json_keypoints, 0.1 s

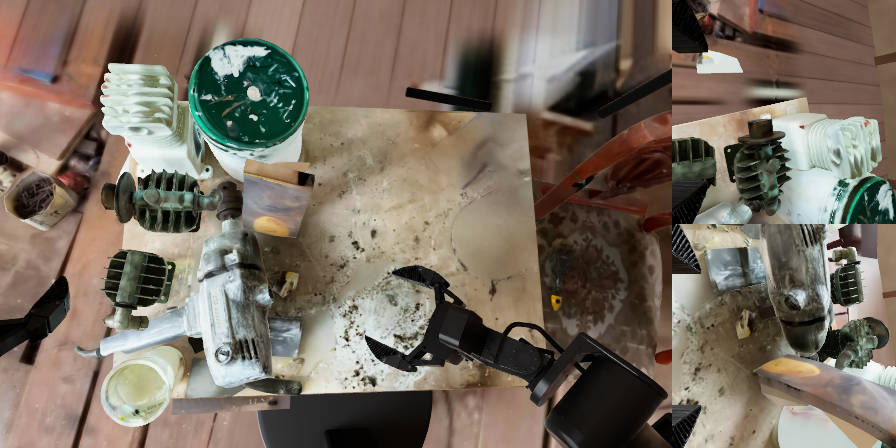R 276 49 149, 32 69 -64, 91 -42 0, 105. L 330 535 255, 65 -14 -74, -21 -98 0, 105. Camera 288 199 859, 17 -12 -98, -1 -99 12
{"right": {"points": [237.2, -34.0, 225.9, 219.1, 75.6, 148.6, 332.6, 22.7, 148.5]}, "left": {"points": [251.4, 552.0, 344.2, 316.4, 473.7, 254.9, 342.8, 596.1, 254.6]}}

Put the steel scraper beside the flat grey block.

{"done": true}
